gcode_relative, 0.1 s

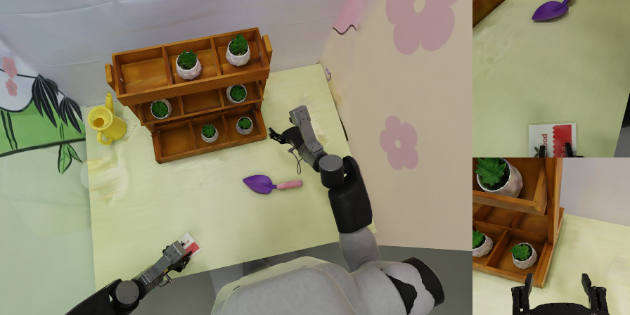R 467 -215 151, 81 13 -58, 16 -99 0, 70. L 191 220 20, 26 -53 -81, -91 -41 -2, 30. Camera 182 39 993, 26 -9 -96, -31 -95 0

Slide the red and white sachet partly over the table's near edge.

T2 G91 G1 X-12.0 Y3.1 Z0.4 A0.0 B0.0 C0.0 S29.6
